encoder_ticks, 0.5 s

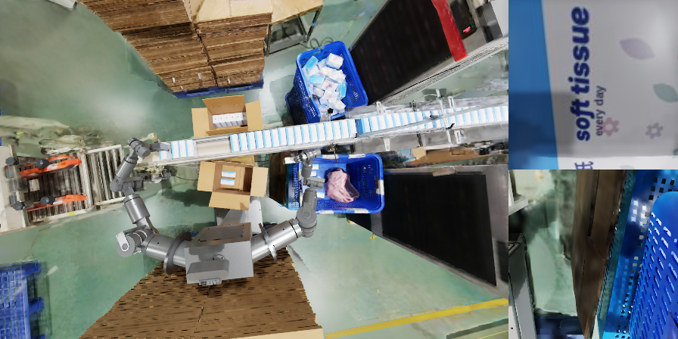R joints 132 -47 -85 -100 37 144 14, 425 -529 372, 2 2 -100, 0 -100 -2, 77. L joints 6 45 -13 -74 -79 102 -44, 616 489 422, 1 0 -100, -1 -100 0, 55. Camera 336 -214 1592, 4 -1 -100, -10 -99 0
3546,1512,1081,908,2469,3682,2210,77,2111,2563,1901,1202,1155,3213,1543,55

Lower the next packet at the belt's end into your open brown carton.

3546,1512,1081,908,2469,3682,2210,77,2083,2567,1894,1198,1142,3246,1538,47
